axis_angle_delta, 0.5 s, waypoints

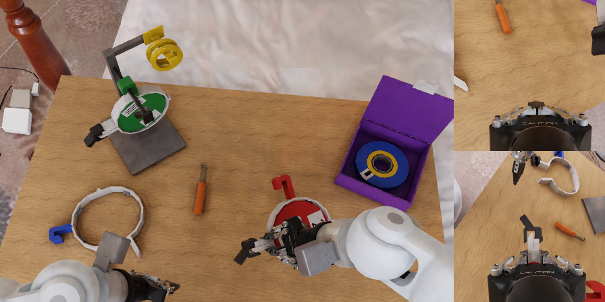R 419 -74 220, 17 52 -84, 82 39 41, 20. L 320 89 156, 27 -42 -86, -26 -90 36, 0. Camera 154 -41 1076, 47 8 -88, 16 -99 0

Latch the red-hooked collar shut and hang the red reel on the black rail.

right position: 5.7 10.9 1.8; rotation: 0.62 -0.77 0.18 25.3; gripper: 0.0
left position: 0.0 1.2 -0.1; rotation: 0.65 0.05 0.76 0.7
